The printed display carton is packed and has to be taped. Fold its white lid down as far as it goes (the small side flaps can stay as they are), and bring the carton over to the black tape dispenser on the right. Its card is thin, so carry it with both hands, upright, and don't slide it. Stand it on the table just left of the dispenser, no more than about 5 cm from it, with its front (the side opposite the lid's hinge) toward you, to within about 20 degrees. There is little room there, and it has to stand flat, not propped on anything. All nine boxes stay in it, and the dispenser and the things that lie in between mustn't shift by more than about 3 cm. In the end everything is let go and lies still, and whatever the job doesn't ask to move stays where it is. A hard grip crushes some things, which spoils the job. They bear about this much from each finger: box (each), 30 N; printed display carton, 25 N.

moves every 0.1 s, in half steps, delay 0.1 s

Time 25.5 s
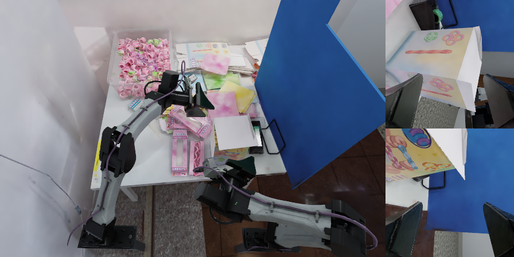C558 R548682328526514595537407503087 L518682384595531509532408476087

L500496500
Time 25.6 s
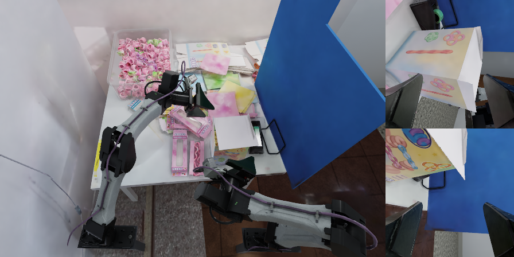C558 R548682328526514595537407503087 L518682384595531509532408476087

done
